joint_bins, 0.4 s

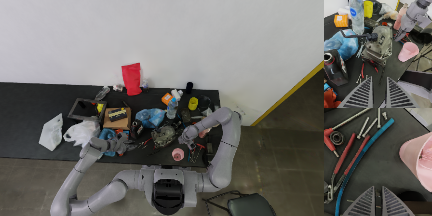R joints 31 -19 -158 -122 -43 6 24, 371 -119 90, 14 9 -99, -59 81 -1, 12. L joints 151 54 -81 -153 -58 67 -51, 258 239 330, 29 -51 -81, -76 -64 12, 26. Camera -97 23 1524, 48 2 -88, 4 -100 0

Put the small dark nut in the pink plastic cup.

160 109 139 74 143 126 157 0 128 128 128 128 128 128 128 57
